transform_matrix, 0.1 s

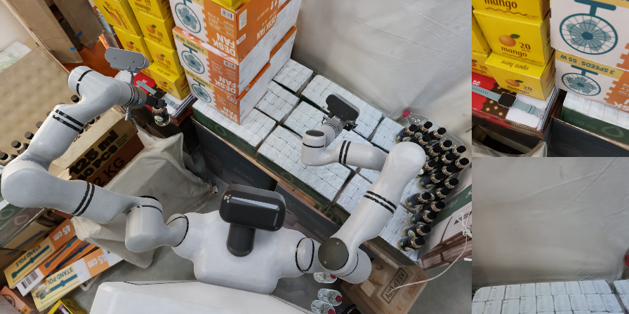R 492 -277 205, 70 -42 -57, -52 -85 -1, 63. L 355 324 324, 47 -4 -88, -6 -100 1, 25. Camera -85 -4 1073, 38 7 -92, 19 -98 0
right matrix: 0.486 -0.519 0.704 0.492 -0.304 -0.855 -0.420 -0.277 0.820 -0.010 -0.573 0.205; gripper: 0.063
left matrix: 0.879 -0.063 0.472 0.355 -0.051 -0.998 -0.039 0.324 0.473 0.011 -0.881 0.324; gripper: 0.025

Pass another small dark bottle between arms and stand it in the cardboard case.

right matrix: 0.433 -0.659 0.615 0.476 -0.376 -0.752 -0.541 -0.307 0.819 0.003 -0.574 0.195; gripper: 0.064
left matrix: 0.880 0.062 0.471 0.354 0.055 -0.998 0.028 0.340 0.472 0.002 -0.881 0.325; gripper: 0.000
